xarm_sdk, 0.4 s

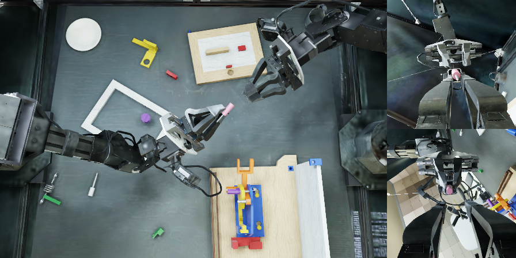R 80 -109 222, -52 79 -32, -13 -44 -89, 24. L 50 -52 207, 40 -86 31, -15 -40 -90, 8. Camera -122 3 857, 20 0 -98, 1 -100 0
right.set_servo_cartesian([80.1, -108.8, 222.4, -109.7, 19.5, 26.4])
right.set_gripper_position(327)
left.set_servo_cartesian([50.1, -52.3, 206.7, -71.0, -16.9, -160.8])
left.set_gripper_position(105)

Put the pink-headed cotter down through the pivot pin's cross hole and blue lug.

right.set_servo_cartesian([72.1, -95.0, 224.3, -108.6, 18.5, 27.6])
right.set_gripper_position(338)
left.set_servo_cartesian([50.1, -52.3, 206.7, -71.1, -16.9, -160.8])
left.set_gripper_position(18)
